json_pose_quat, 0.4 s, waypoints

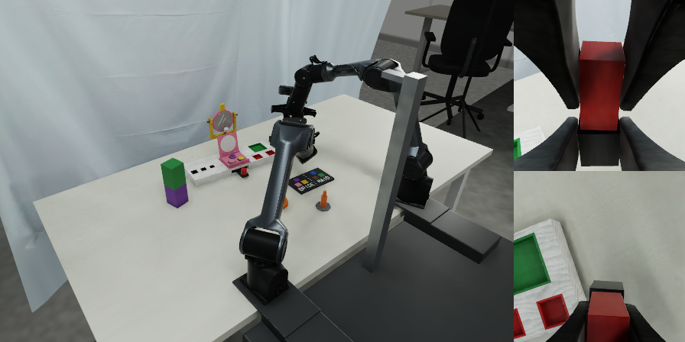R 459 -169 122, 33 3 -94, -43 -88 -18, 19. L 452 -159 89, 89 -40 -23, -44 -89 -13, 24. Camera -481 634 722, 69 -48 -54, -58 -82 0
{"right": {"position": [0.459, -0.169, 0.122], "rotation": [0.056, -0.958, 0.235, -0.156], "gripper": 0.019}, "left": {"position": [0.452, -0.159, 0.089], "rotation": [0.088, 0.755, -0.218, 0.612], "gripper": 0.024}}

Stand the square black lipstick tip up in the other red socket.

{"right": {"position": [0.455, -0.173, 0.140], "gripper": 0.007}, "left": {"position": [0.451, -0.160, 0.089], "rotation": [0.088, 0.755, -0.218, 0.613], "gripper": 0.012}}
